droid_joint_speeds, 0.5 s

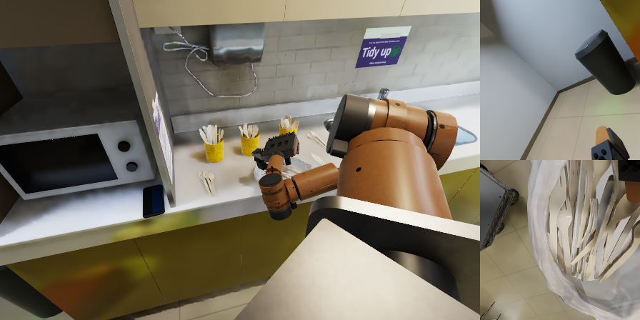R joints 98 -66 53 87 -49 -113 -96, 514 -715 44, -15 -15 -98, 6 99 -16, 34, tips -96 -79 144, -93 -110 148, -70 -129 147, -37 -90 43, -19 -109 34. L joints -83 -73 -134 34 -72 -84 40, 565 510 -243, 86 31 -41, 31 -95 -8, 151, tips -95 46 167, -183 208 116, -160 232 110, -37 90 43, -18 109 35. Torso joints 606. Base. Head -45 38. Camera 77 -41 686, 56 -55 -61, -71 -71 -1

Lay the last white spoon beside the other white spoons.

[-0.02, -0.06, 0.05, -0.07, -0.06, 0.06, 0.01, 0.78, 0.000, 0.000, 0.000, 0.000, 0.000, 0.000, 0.000, 0.000, 0.000, 0.000, 0.000, 0.000, 0.000, 0.000, 0.000, 0.00, 0.00, 0.00, 0.00, 0.00, 0.00, 0.00, 0.00, 0.000, 0.000, 0.000, 0.000, 0.000, 0.000, 0.000, 0.000, 0.000, 0.000, 0.000, 0.000, 0.000, 0.000, 0.000, 0.000, 0.000, 0.000, 0.000, 0.00, 0.00]
